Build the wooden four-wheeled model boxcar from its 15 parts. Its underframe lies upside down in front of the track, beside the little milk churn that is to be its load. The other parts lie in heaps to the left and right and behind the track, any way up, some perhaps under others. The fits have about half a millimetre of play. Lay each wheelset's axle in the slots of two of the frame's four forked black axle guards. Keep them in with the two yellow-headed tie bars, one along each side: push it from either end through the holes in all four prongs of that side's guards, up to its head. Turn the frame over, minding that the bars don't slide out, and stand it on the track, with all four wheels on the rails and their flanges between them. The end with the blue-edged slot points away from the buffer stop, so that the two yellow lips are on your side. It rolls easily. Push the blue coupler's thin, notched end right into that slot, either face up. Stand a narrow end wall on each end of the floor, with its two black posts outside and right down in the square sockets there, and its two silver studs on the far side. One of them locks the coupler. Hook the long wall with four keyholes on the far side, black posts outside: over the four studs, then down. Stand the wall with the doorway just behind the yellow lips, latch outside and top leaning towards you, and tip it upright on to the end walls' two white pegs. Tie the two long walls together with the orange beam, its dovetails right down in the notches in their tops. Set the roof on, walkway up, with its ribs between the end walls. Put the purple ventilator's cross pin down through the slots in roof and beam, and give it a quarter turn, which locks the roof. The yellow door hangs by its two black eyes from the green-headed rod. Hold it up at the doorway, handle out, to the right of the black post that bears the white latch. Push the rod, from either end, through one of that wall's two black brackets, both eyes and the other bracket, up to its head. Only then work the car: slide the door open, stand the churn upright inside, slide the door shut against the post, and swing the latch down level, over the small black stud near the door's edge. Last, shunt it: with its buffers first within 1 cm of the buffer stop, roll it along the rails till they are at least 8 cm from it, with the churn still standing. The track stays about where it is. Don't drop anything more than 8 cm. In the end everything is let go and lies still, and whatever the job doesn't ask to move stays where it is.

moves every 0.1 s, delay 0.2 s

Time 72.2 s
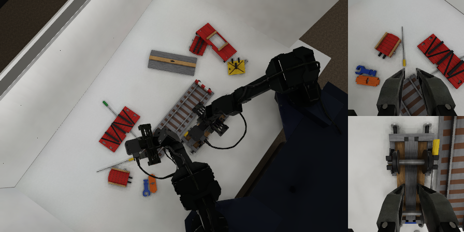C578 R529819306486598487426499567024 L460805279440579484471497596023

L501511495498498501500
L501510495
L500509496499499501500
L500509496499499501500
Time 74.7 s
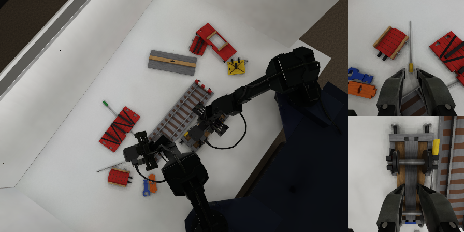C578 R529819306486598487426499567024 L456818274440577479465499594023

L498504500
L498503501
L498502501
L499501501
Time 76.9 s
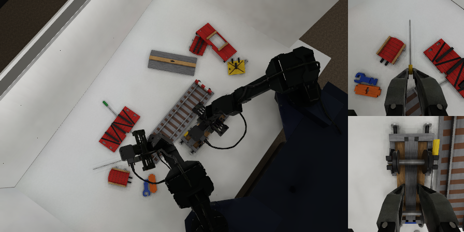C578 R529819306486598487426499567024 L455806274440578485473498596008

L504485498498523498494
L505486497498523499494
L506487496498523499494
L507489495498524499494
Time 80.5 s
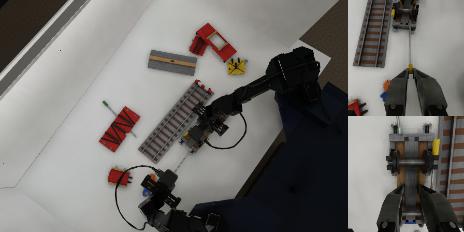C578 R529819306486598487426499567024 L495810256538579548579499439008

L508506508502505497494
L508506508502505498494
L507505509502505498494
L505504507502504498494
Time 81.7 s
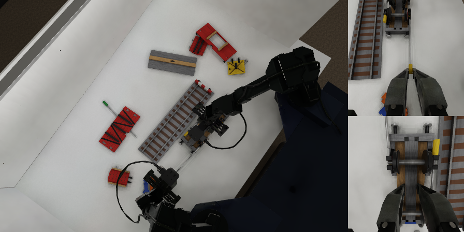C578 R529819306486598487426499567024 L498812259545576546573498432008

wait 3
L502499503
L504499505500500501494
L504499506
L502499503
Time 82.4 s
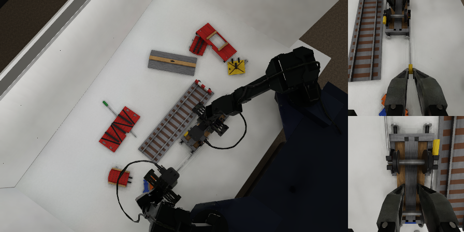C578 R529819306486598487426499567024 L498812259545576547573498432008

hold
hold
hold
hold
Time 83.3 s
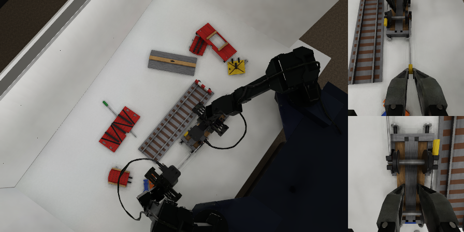C578 R529819306486598487426499567024 L499812260544577546573499432008

hold
L501500500499499500494
L502500499498499501494
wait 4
L500500501501500499494
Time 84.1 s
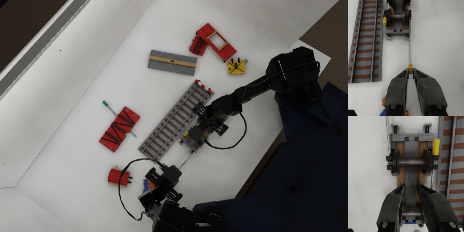C578 R529819306486598487426499567024 L499812260543578546573499432008

L499500502502500498494
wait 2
L497500500
L497500500
L497500500
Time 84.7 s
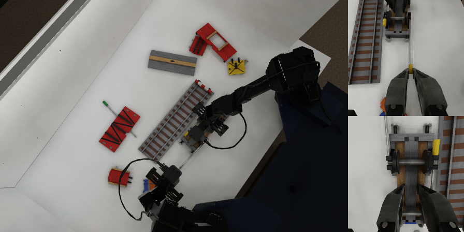C578 R529819306486598487426499567024 L500812261545576547574498432008

L498501500
hold
hold
hold
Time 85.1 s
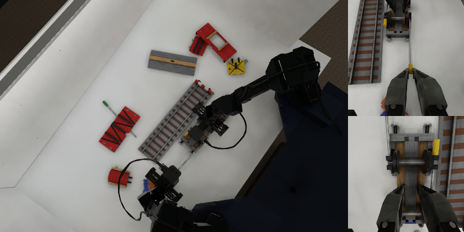C578 R529819306486598487426499567024 L500812261545576547574498432008

hold
L502500501
L504500502
L505500502500501500494
L505500503
L506500503
L506499504
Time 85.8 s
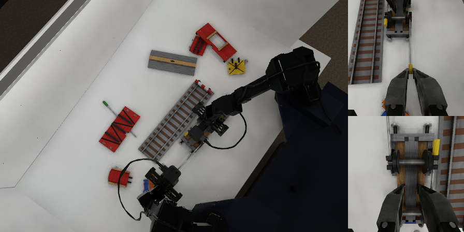C578 R529819306486598487426499567024 L499812261545576547573499432008

L505499502
L504499501
L504499501
L503499501
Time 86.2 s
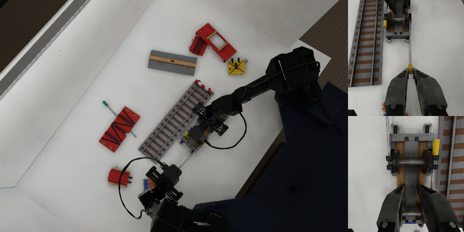C578 R529819306486598487426499567024 L500812262545576547573499432008

L503499501
L503500500
L502500500
hold
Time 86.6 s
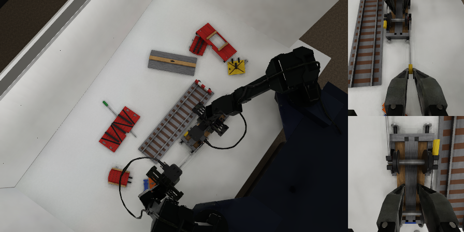C578 R529819306486598487426499567024 L501812262545576547573499432008

hold
L502500502
L504500503
L505500504
L505500505
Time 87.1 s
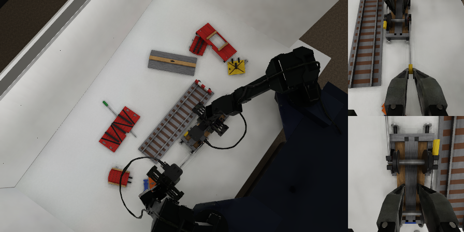C578 R529819306486598487426499567024 L501812262545576547573499432008

L505500505
L505500505
L505500505
L506501505
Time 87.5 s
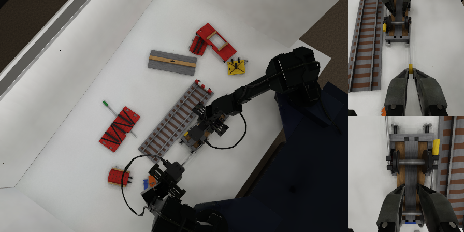C578 R529819306486598487426499567024 L503812264545576547573499432008

L506500505
L505500506
L505500505
L505501505
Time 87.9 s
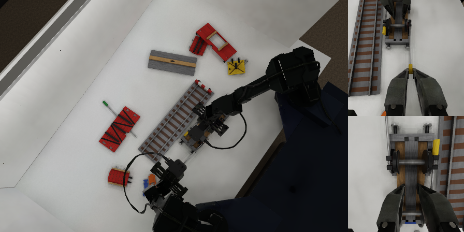C578 R529819306486598487426499567024 L505812266545576547573499432008

L505501505
L505500505
L505500505
L506500505
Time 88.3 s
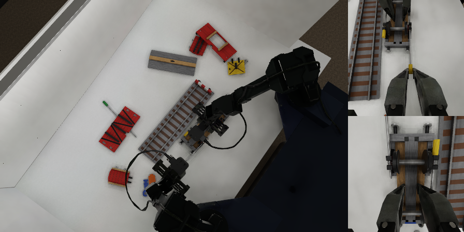C578 R529819306486598487426499567024 L506812268545576547573499432008

L505500505
L505501505
L505500505
L505500505
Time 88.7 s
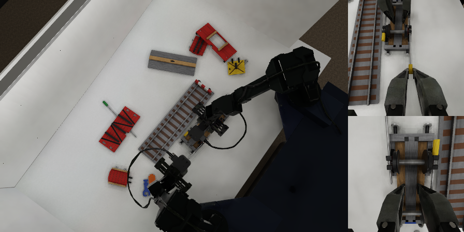C578 R529819306486598487426499567024 L508812270545576547573499432008

L505500505
L505500506500499500494
L505501505
L505501505
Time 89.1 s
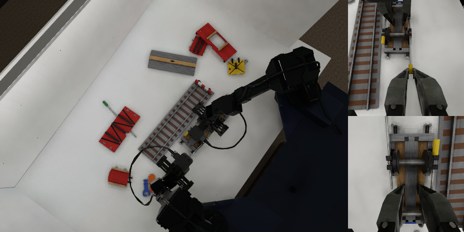C578 R529819306486598487426499567024 L510812272545576547573499432008

L505500505
L504500505
L504500505
L505500505
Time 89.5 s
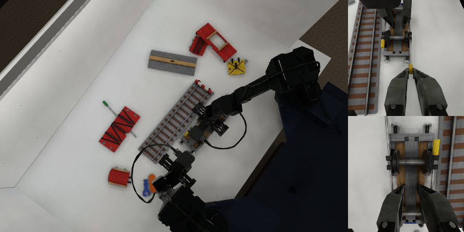C578 R529819306486598487426499567024 L512812274545576547574499432008

L505501505
L504500506
L504500506
L504500506
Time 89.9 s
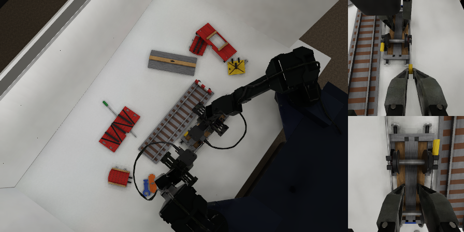C578 R529819306486598487426499567024 L513812275544576547574499432008

L503500507
L504500507
L503500507
L504500507
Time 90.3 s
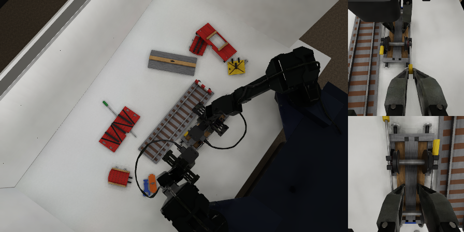C578 R529819306486598487426499567024 L515812277544576547574498433008

L505500507
L504500507
L502500505
L500500503
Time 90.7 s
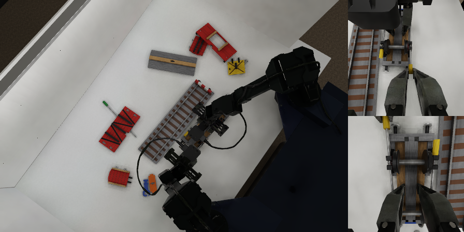C578 R529819306486598487426499567024 L517812279544576547574498433008

L499500503
L499500502
L499500502
hold
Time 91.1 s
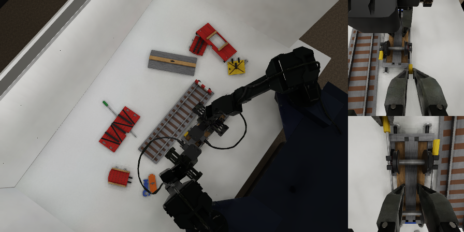C578 R529819306486598487426499567024 L517812279544576547574498433008

hold
hold
hold
hold
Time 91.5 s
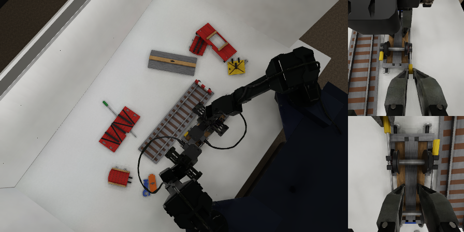C578 R529819306486598487426499567024 L517812280545576547573499432008

L500499501500501502494
L501499501
L501499502499501502494
L501499503
L502499503
L502500503
L502500503
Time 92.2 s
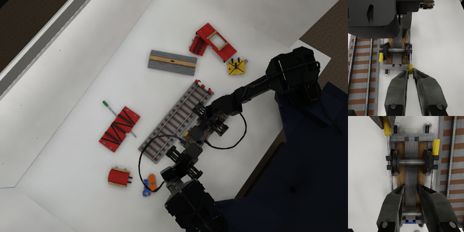C578 R529819306486598487426499567024 L518812280544577546573499432008

L504499504
L504499505
L505499506
L506499507
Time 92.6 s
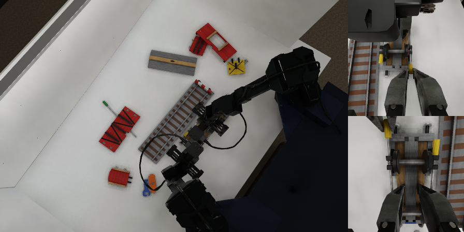C578 R529819306486598487426499567024 L518812281544578546573499432008

L506499508
L507499507
L507499507
L507499507
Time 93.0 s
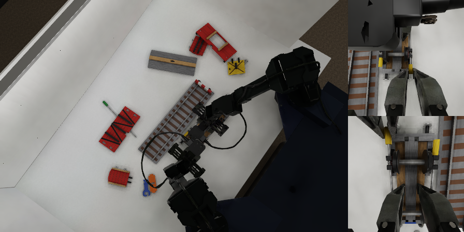C578 R529819306486598487426499567024 L520812283543578545573499432008

L506499507
L506499507
L505499505
L503499504
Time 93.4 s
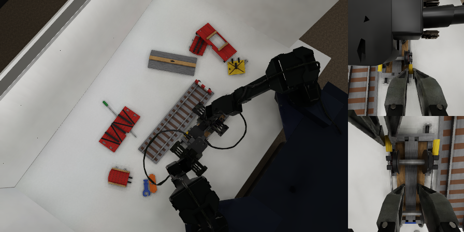C578 R529819306486598487426499567024 L522812285543578545573499432008

L501499502
hold
hold
hold
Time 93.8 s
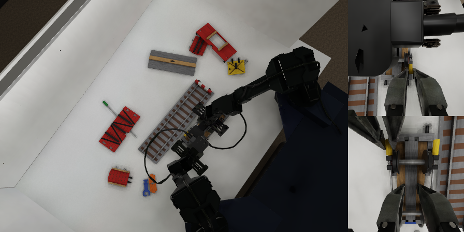C578 R529819306486598487426499567024 L522812285543578545573499432008

hold
hold
hold
L501500501500500500514
L501500501500500500510
L500500501500500500506
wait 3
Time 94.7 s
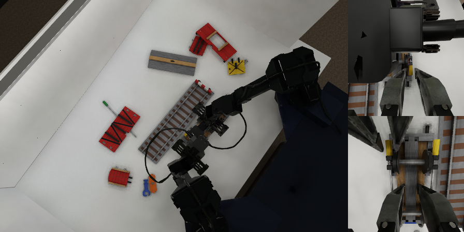C578 R529819306486598487426499567024 L523812286544578545573499431017

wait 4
L493488493
L487477486
L488479488
L493475488503497497500
L496468489504494492500
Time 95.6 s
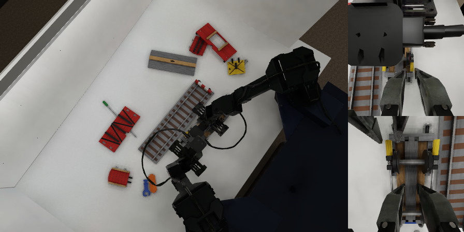C578 R529819306486598487426499567024 L520807284543578546573500432017

L496474492504494493500
R500485500 L498472494505491491500
R500470500 L500466496507489488500
R495455503498501499490 L500460498508486486540
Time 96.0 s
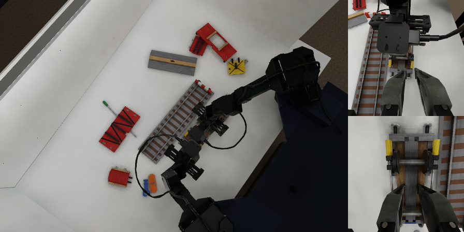C578 R529818306487598487426499567024 L517797282545571554578497438017

R489449505497503499490 L499459500509485485540
R479446514492506496490 L501461502509485485539
R471444520488509493490 L501463503509485485520
R470449521487510492490 L502470503508486486508
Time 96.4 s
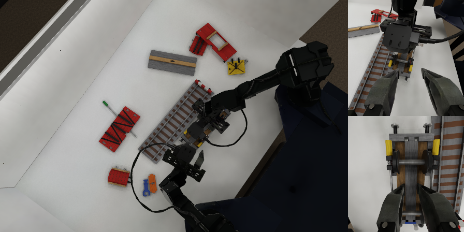C578 R527804308491598484428505569024 L517782282545557569587488452061

R473454519488509493490 L502475504507488488500
R476459514489507494490 L501479504506489489500
R485474508493504496490 L501487503504493492500
R485475508492504496490 L500487503504492492500
